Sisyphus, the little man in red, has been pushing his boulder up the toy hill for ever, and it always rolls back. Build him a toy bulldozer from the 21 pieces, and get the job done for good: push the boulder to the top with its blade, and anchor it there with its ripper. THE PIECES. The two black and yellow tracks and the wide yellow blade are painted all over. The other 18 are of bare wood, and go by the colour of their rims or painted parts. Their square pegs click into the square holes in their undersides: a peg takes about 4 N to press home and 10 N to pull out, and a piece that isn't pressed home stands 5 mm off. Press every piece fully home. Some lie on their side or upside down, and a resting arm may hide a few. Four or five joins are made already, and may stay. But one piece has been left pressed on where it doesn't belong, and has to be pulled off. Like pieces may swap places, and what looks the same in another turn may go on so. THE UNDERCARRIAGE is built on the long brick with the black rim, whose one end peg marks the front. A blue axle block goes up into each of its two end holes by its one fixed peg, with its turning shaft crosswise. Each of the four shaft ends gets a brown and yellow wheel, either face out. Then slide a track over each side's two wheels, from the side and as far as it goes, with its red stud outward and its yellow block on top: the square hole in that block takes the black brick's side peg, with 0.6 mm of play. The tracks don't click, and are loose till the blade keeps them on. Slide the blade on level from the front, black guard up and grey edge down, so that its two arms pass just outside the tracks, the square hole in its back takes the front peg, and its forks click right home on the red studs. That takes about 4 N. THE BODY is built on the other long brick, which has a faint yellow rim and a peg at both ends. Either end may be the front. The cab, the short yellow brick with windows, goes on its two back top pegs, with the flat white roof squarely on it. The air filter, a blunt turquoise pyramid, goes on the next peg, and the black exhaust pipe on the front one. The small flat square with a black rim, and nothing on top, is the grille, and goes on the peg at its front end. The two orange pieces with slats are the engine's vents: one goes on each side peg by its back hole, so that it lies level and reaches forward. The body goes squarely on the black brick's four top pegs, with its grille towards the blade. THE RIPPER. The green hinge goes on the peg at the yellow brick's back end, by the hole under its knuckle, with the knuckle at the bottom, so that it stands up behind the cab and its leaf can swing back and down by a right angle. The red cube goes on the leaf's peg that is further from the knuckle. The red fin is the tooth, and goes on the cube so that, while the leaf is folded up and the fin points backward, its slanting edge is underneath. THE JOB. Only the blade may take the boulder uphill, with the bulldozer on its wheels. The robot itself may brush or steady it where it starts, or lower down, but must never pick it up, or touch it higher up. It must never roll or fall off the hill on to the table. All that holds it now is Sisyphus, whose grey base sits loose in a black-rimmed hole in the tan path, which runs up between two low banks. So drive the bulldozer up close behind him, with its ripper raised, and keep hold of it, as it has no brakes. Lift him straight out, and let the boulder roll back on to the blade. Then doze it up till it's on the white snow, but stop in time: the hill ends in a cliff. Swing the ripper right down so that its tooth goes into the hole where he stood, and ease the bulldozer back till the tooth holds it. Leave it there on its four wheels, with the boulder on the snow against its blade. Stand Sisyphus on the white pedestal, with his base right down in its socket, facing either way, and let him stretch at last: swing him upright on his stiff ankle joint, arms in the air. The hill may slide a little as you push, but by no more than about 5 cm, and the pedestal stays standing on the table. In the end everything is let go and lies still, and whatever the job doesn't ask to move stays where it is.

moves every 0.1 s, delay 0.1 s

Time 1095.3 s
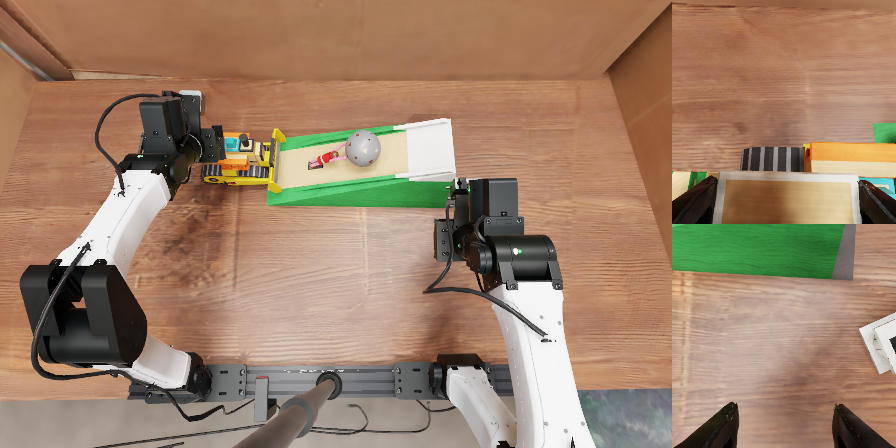C571 R550668306498591542600500503041 L429677366503570571600498498063

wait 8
R499494505502498499494
R497488510503496498494
R494484516503492497500
R493480522502490495500
R489482524501485493500
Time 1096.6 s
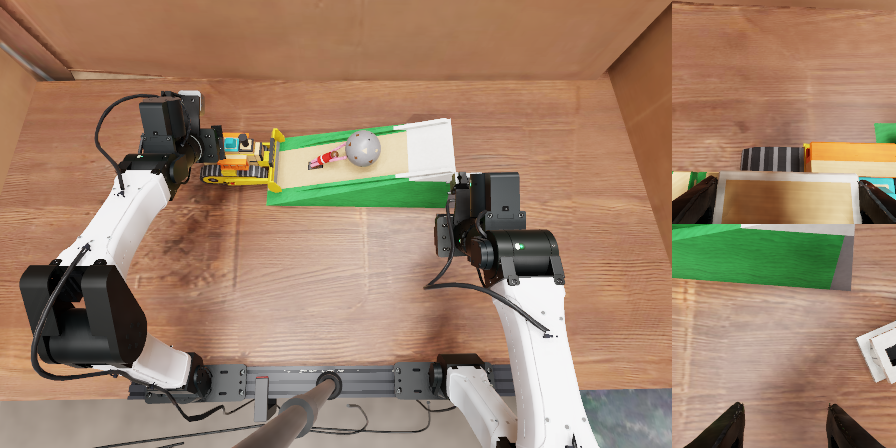C571 R550665309498590543600499506036 L429677366502571571600498498063

R486484525500482491500
R484486527499480489500
R482487529499478488500
R481488531500478487500
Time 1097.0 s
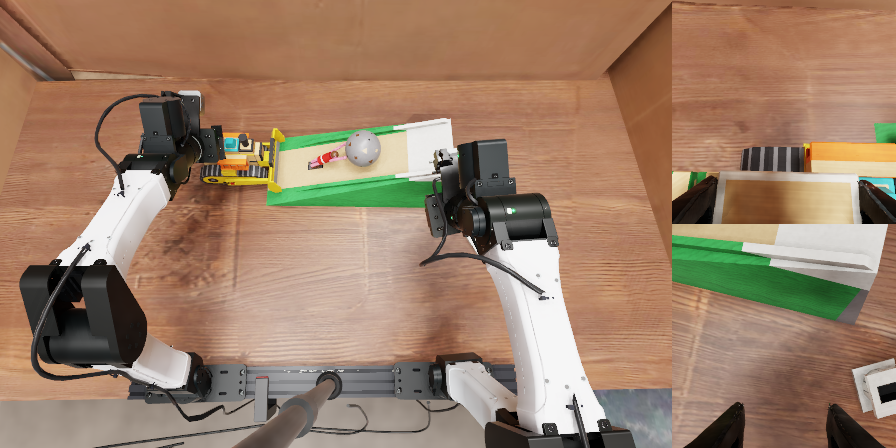C571 R545661317497591542597493523036 L429677366502571571600498498063

R480489531500477487500
R478492530500477487500
R477494530499477487500
R476496529499476487500
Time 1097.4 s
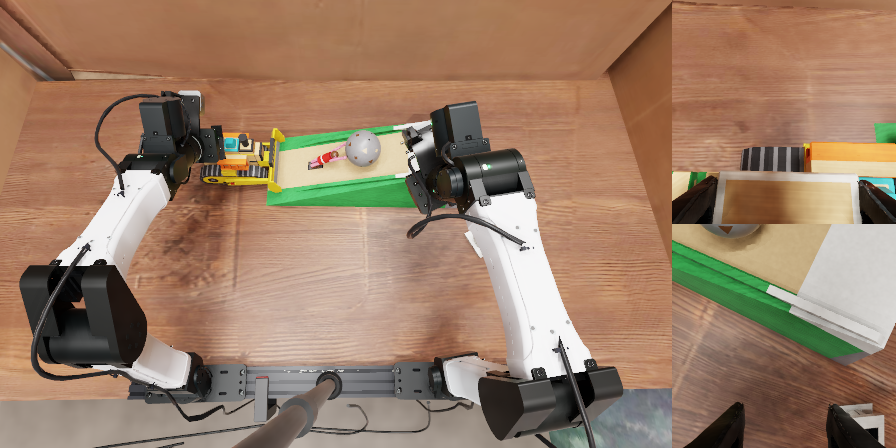C571 R538658328498592540588483544036 L429677366502571571600498498063

R475497529499476488500
R473500527500476488500
R472501527500476488500
R470504525499476488500
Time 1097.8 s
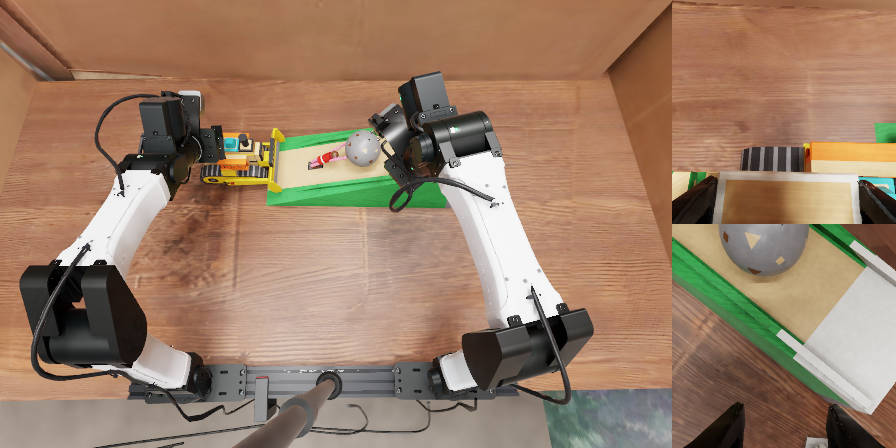C571 R530658337499593538573475563036 L429677365502571571600498498063

R470506525499477488500
R469509523499477488500
R468510522499476488500
R467512520499476487500
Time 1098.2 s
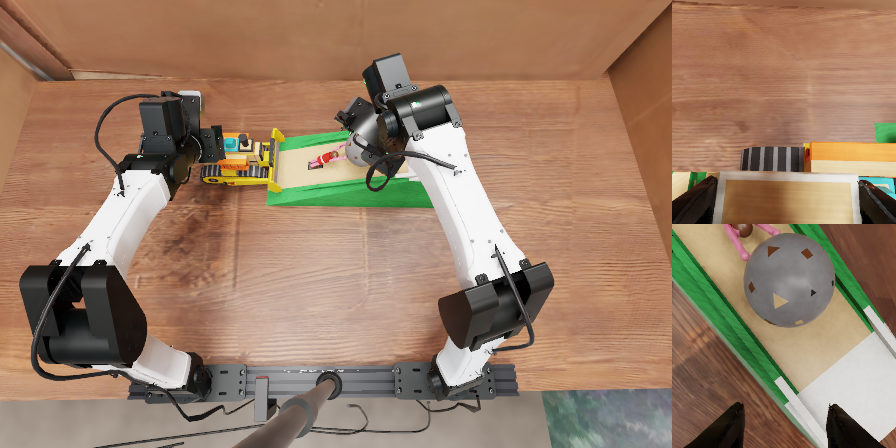C571 R521661345500593536554470579036 L429677365502571571600498498063

R466513519500476488500
R466516517500476488500
R466517515499476488500
R466519513499476487500
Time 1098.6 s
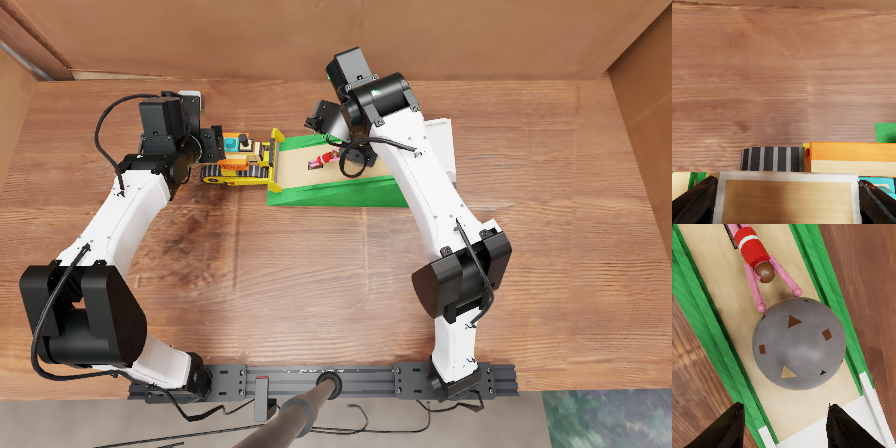C571 R510665352501594535531466589036 L429677365502571571600498498063

R466521512499477488500
R466522509499477488500
R466523507499477488500
R468523506499478489500
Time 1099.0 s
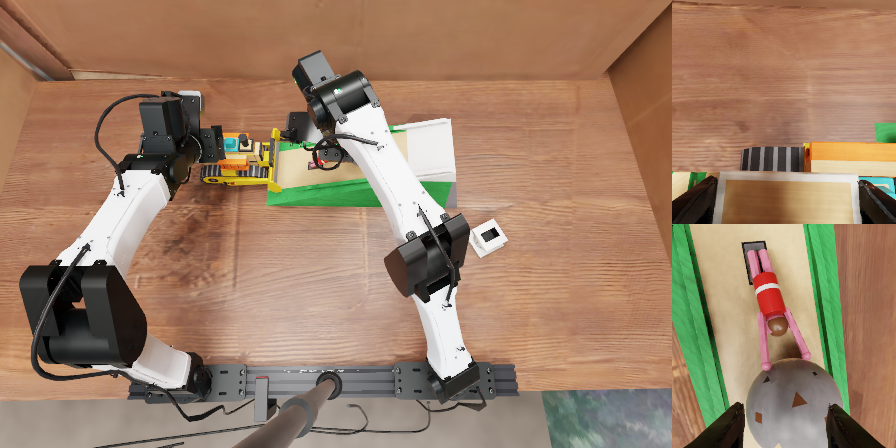C571 R499671356503594534507466594036 L429677365502571571600498498063

R472523504500480490500
R481517502500486492500
R488516503500490494500
R491516504500492495500
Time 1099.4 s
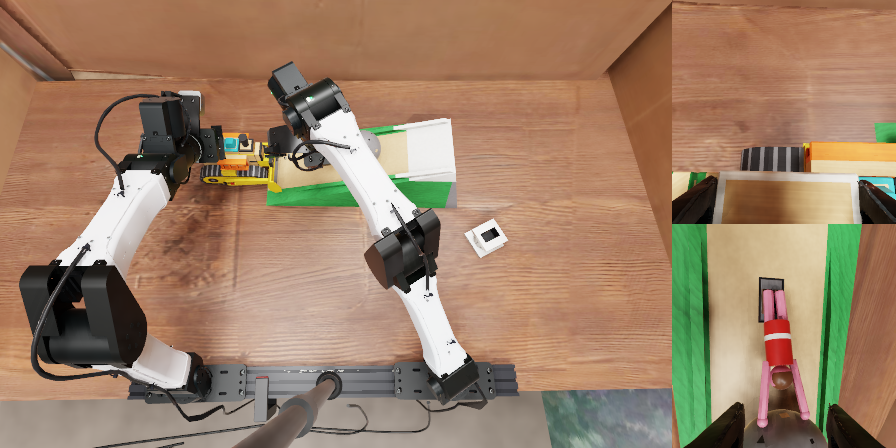C571 R491677357505594533488468594036 L429677365502571571600498498063

R493518503499494495500
R493519502499494496500
R493515501499495497500
R495514499499496497500
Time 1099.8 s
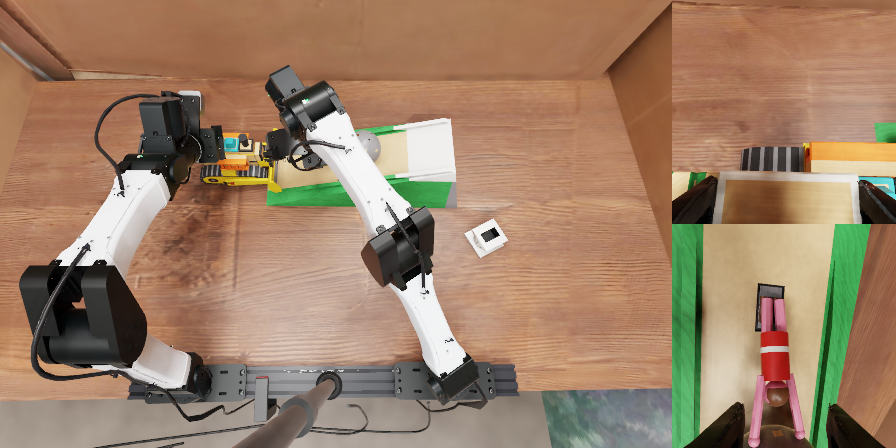C571 R490680358506594534483468593036 L429677365502571571600498498063

R496517497498497496500
R497519497497498496500
R497518497497498496500
R498519497497498497500
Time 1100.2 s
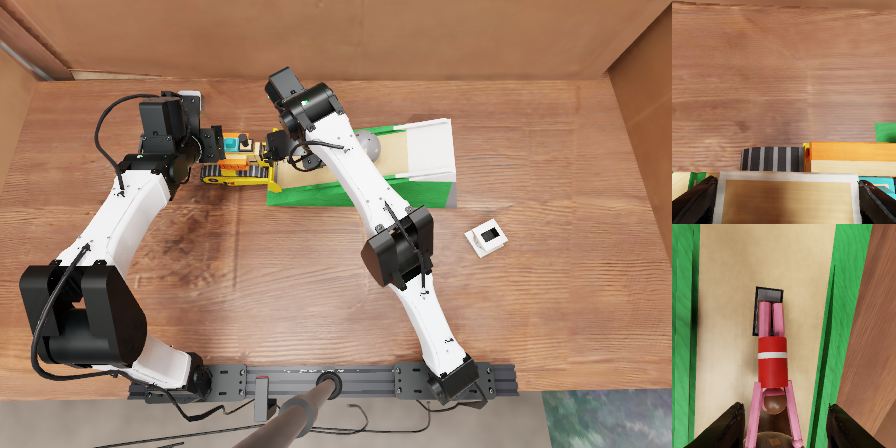C571 R490682358506594534482468593036 L429677365502571571600498498063

R498518496497498497500
R498515495497498497500
R498510496498498497500
R497508497499498498500
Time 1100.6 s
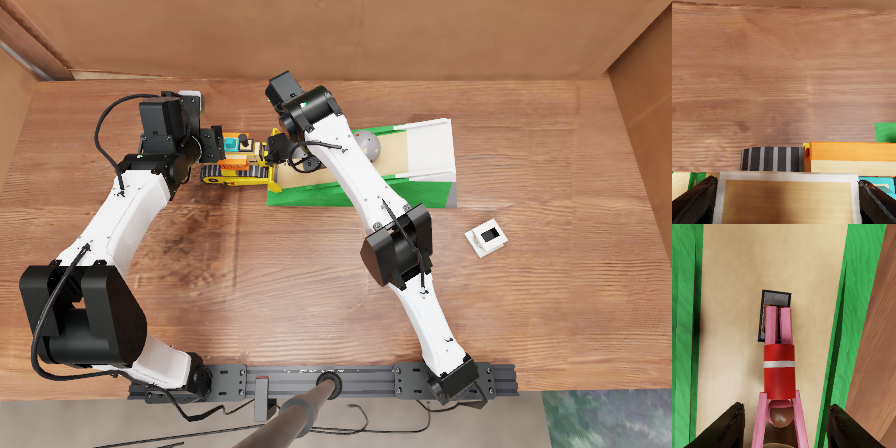C571 R490684358507594532481470593036 L429677365502571571600498498063

R497508497499498498500
R497508496499498497500
R498507496499498498500
R498507497499498498500
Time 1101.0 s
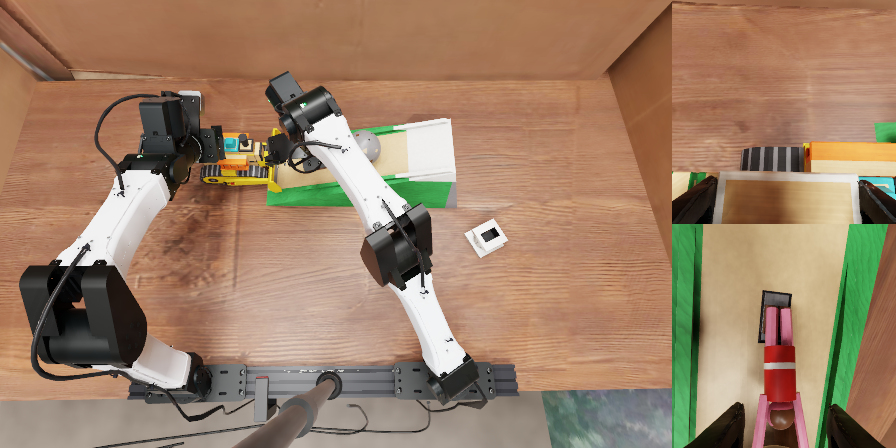C571 R490685358507594532481470593036 L429677365502571571600498498063

R498505496499498498500
R497503497499498498500
R497503497
R497502497
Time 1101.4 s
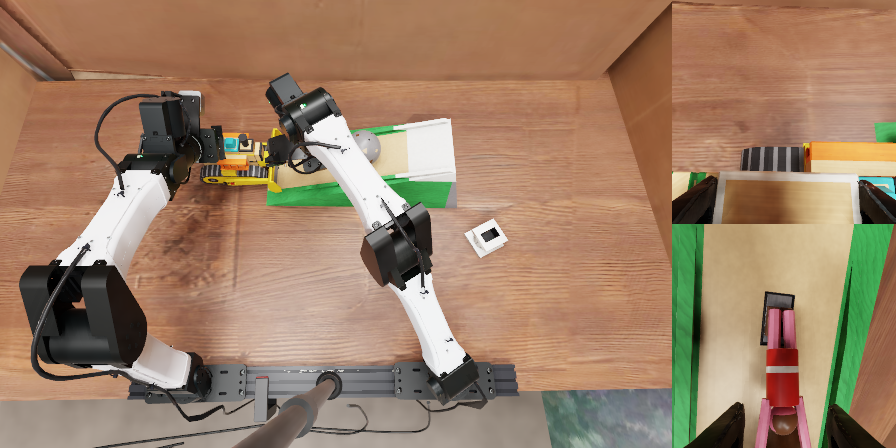C571 R490686358508595531481470594036 L429677365503571571600498498063

R496502498
R496502498
R496502498
R496502499
R496502498
R496502499
R496504498
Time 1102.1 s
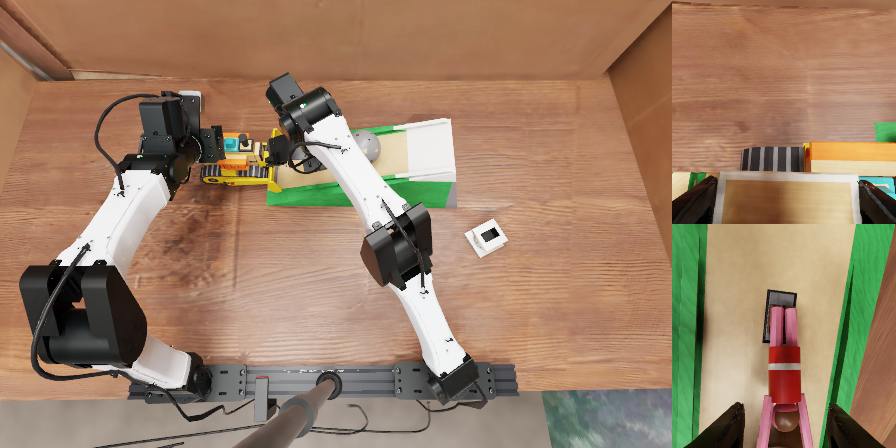C571 R490685358508595531481471594036 L429677365503571571600498498063

R496504498
R496506499
R497508500
R497511501
R498515502
R500522502499498498500
R502526502498498497500
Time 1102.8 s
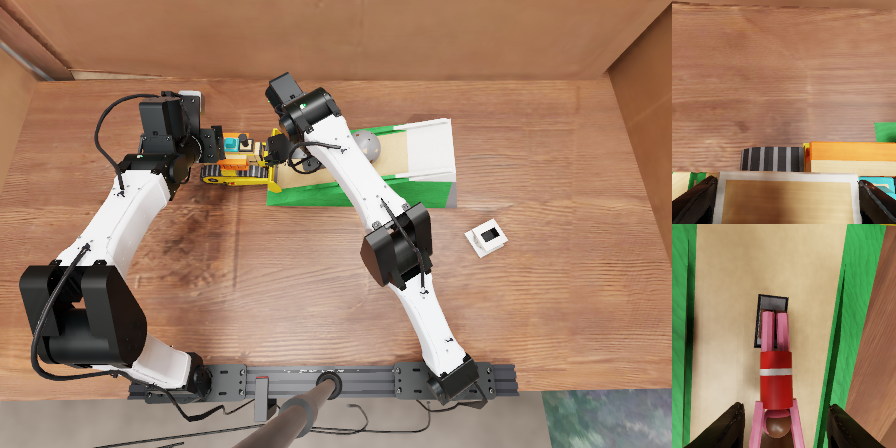C571 R489687359506594533481469593036 L429677365503571571600499498063

R503520499497498497500
R502515500499498498500
R502517501
R504518500498499498500
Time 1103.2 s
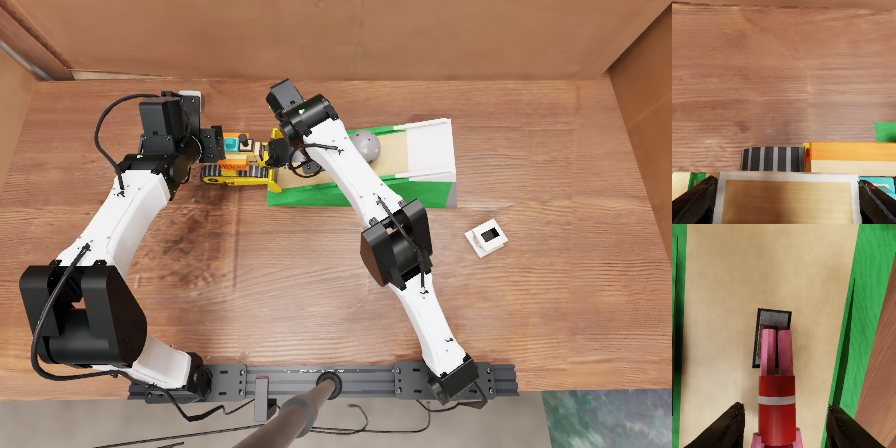C571 R489692360507594533479469593036 L429677365503571571600499498063

R504510500
R504510501
R504512501
R504513502
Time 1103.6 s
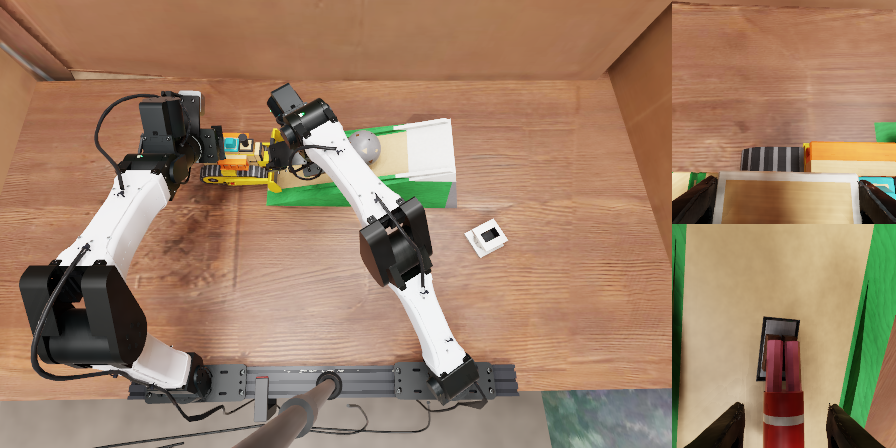C571 R489694360507594533479469593036 L429677365503571571600499498063

R506516502498500498500
R506514501498500498500
R505513500498500498500
R505513499497500497500
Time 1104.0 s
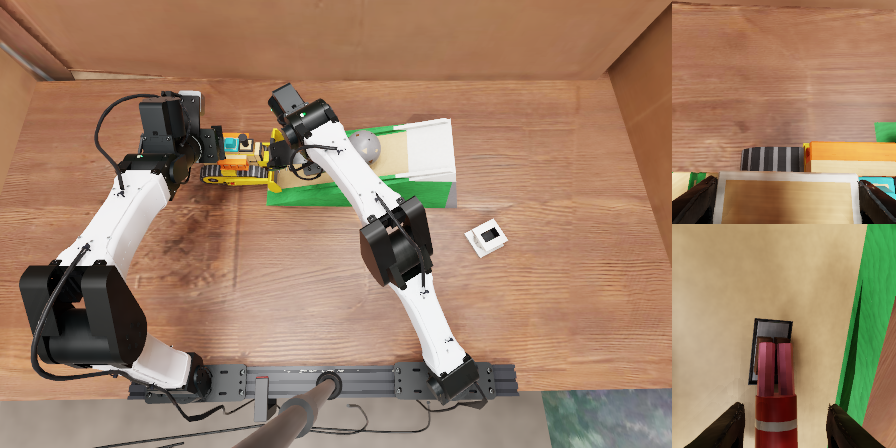C571 R489695361506594534479468593036 L429677365503571571600499498063

R505513499497500497500
R504512499497499498500
R504511500
R504510500
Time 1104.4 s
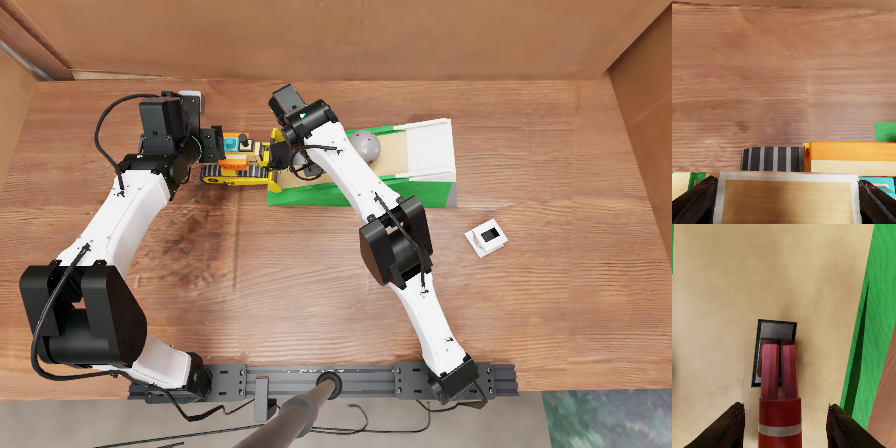C571 R489695361507594533479469593036 L429677365503571571600499498063

R504510500
R503510499
R503510499
R503510499
R503510499
R503510499
R503510499
R503509499
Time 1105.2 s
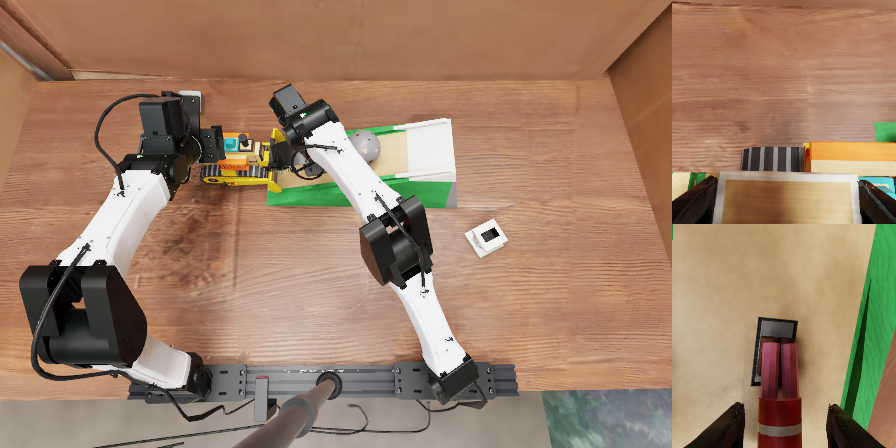C571 R490696361507594533478470593036 L429677365503571571600499498063

R502506499
R501504499
R501504499
R501504499
R501504499
R501504499
R501504499
R501504499
R501504499
R501503499
R501503499
R501503499
R501503499
R503504500
R505505500500501499500
R504504500
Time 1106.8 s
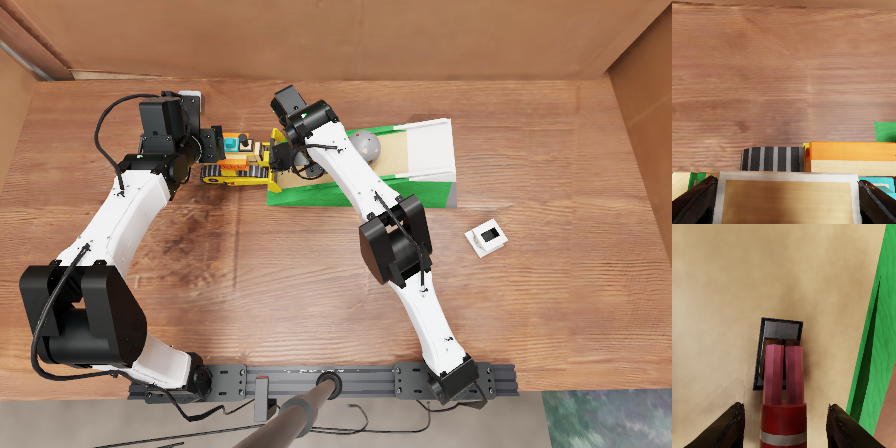C571 R490697361508595532478471593036 L429677365503571571600499498063

R503502500
R500498500
R499497500
R499497500
R499497500
R499497500
R499497500
R499497500
R499497500
R499497500
R499497500
R499497500
R499497500
R499497500
R499497500
R499497500
R499497500500500500464
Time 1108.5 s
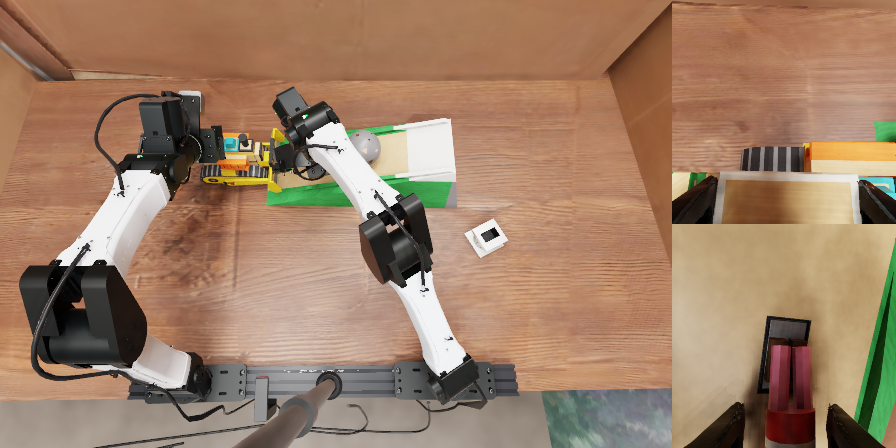C571 R491699361508595531478471593036 L429677365503571571600499498063

R499497501500500500464
R499499500500500501478
R498499500500500501478
R499499499500499501478
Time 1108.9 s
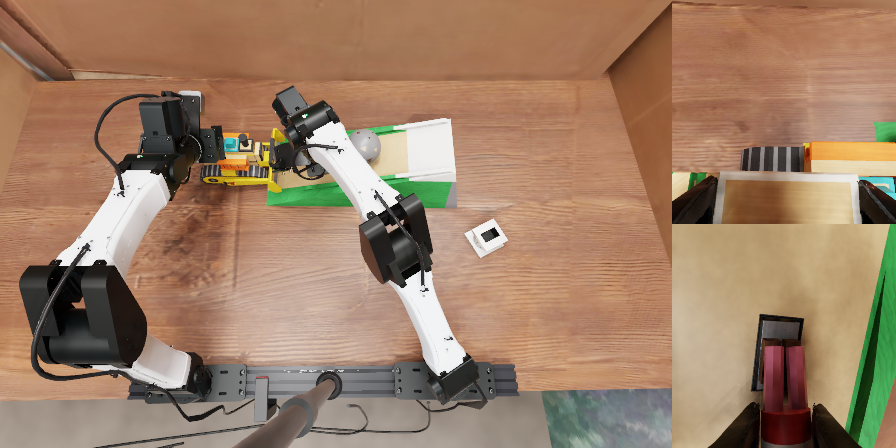C571 R491698362508594532478470593022 L429677365503571571600499498063

hold
R499500498
R499500498
R499500498
R499500497
R499500498
R500499498
R499498498
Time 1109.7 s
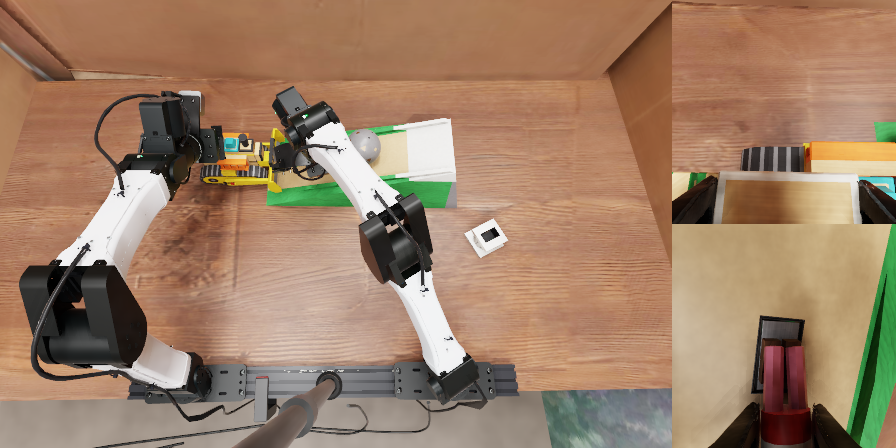C571 R491698362508594532478470593022 L429677365503571571600499498063

R499498498
R499498498
R499498498
R499498498
R499498498
R498494501501500501490
R497490505502500501490
R496486505503500502490
R493482507504500502490
R493481506503500502490
R493479507504500502490
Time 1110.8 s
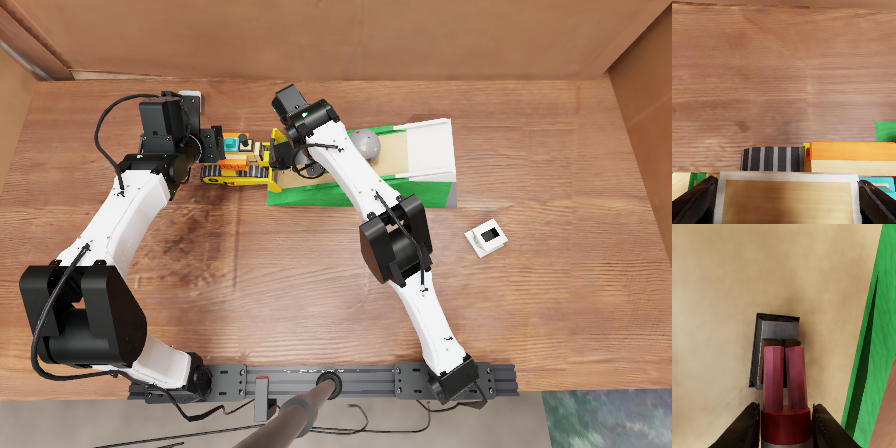C571 R490696362508594532479470593022 L429677365503571571600499498063

R494481507504501501490
R495482506504501500490
R495480507505501501490 L503505498498501500490
R496480506505500501490 L507509496497501499490
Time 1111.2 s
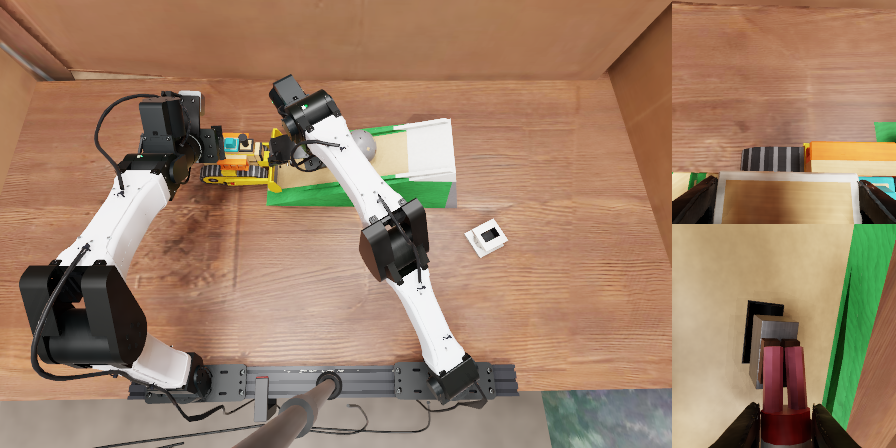C571 R490690362507594533479469593022 L429677365503571571600499498063

R497480504506500500490 L512509496497502498490
R498481503506500500490 L515508496497502498490
R500481501506499499490 L517508496497502498490
R500478500507499499490 L519508496497502498490
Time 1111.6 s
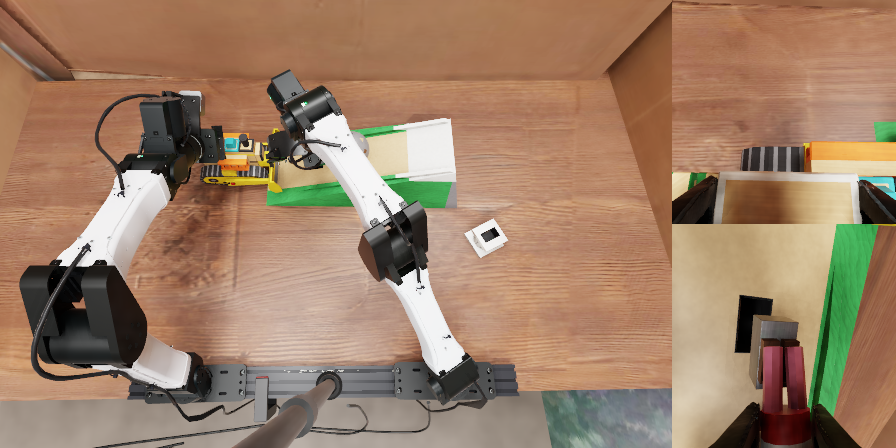C571 R489687363506594534479468592022 L429677365502571571600499498063

R502474500507499499490 L521508496497503498490
R503470501508499499490 L522508496498503498490
R502468503509499500490 L520508497498502498490
R501467503509498500490 L519508497498502498490
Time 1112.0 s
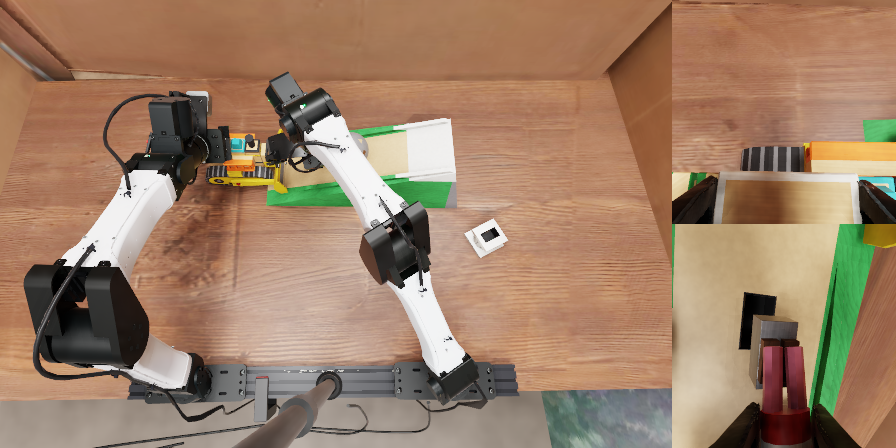C571 R490686362508593536478467592022 L433677365503571570600498497063

R500466503509498501490 L517509496497501498490
R499467502509498501490 L516508497498501498490
R499466502509498500490 L514503500500501498490
R500465501509498500490 L513498503502501497490
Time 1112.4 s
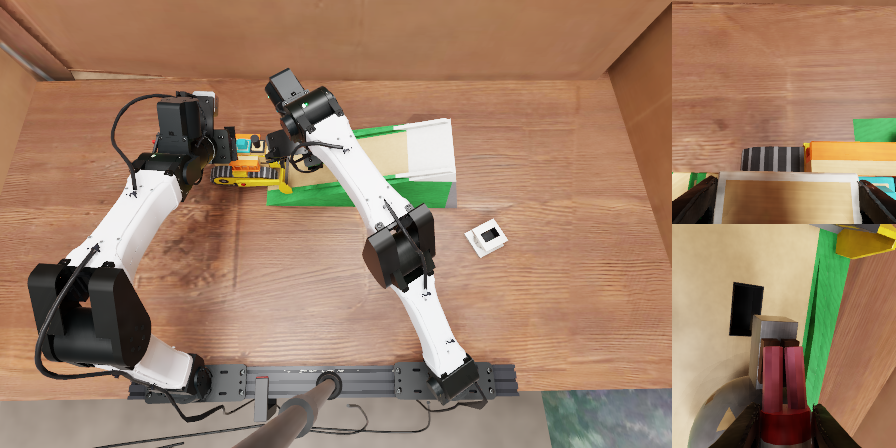C571 R490682362507592540477463590022 L435677365503571570600499497063

R499461503510498501490 L512496502501501497490
R500457503511499501490 L512494502502501497490
R500459504511499501490 L512493503502501497490
R498461504510499502490 L507494503502500498490
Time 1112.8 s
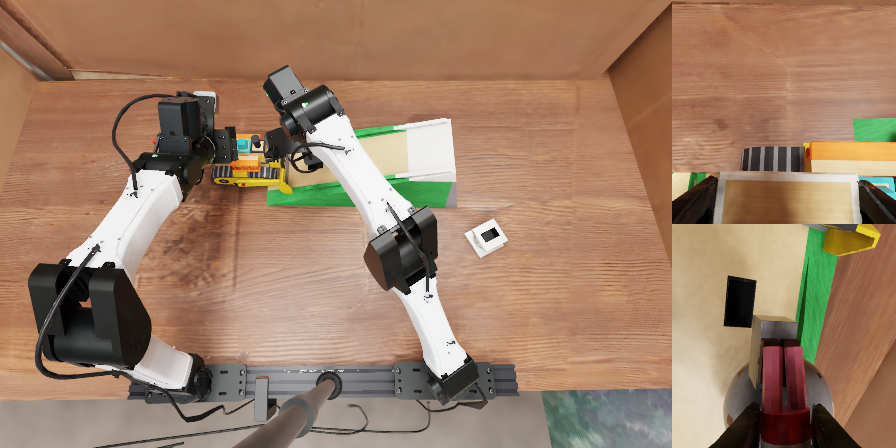C571 R490679362507590542475460588022 L435677365503571570600499497063

R498461505509499502490 L503493503502499499490
R498463505508500502490 L503494503
R497467507508500502490 L503494503
R497481507506500501490 L504494503
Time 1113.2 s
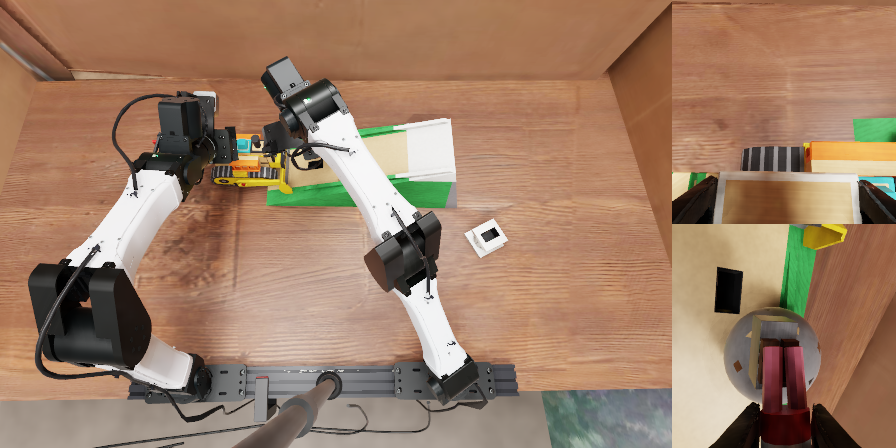C571 R490670362505588546475456586022 L435677365503571570600499497063

R498497505503500499490 L503495503
R499507503500500497490 L505498502501499499490
R500509502499500497490 L505499501
R499510502 L504501500
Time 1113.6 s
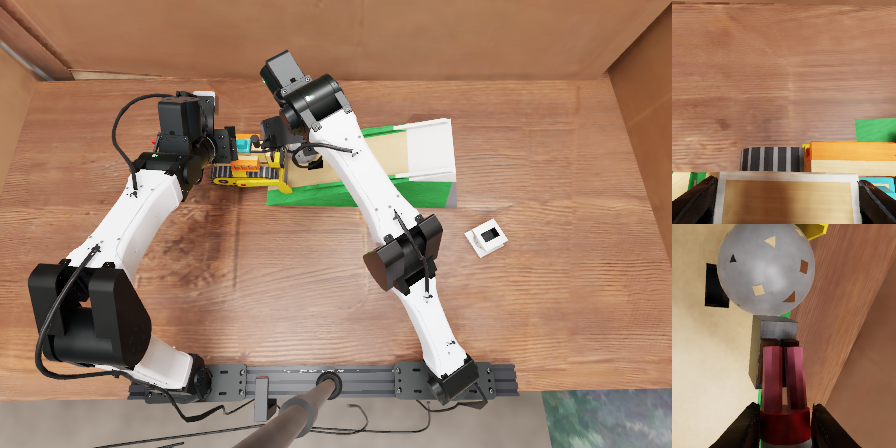C571 R490669362505588547476455586022 L435677365502571570600499497063

R498505503501499498490 L504502500500499499490
R499501502 L504502500
R499496501 L504502500
R499495502 L505501500
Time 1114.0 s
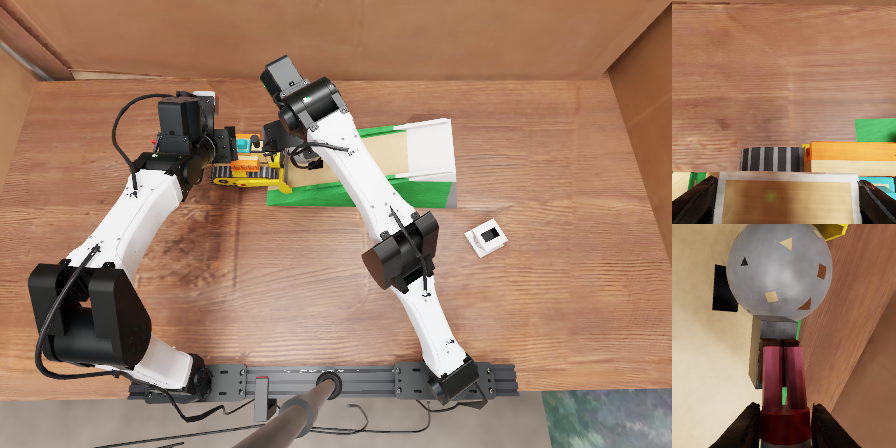C571 R490672362506589545475457587022 L435677365502571570600499497063

R499495502 L504501500
R499495502 L504502500
R499496502 L505501500
R499496502 L505501500
R499496502 L504501500
R499496502 L504501500
R499496502 L505501500
R499496502 L505501500
R499496502 L504501500
R499496502 L504501500
R503491501503502500490 L502501500
R506486499503504501490 L500500500500500500490
R513483497503508503490
R519478495503512504490
R525473492504516506490 L502500500
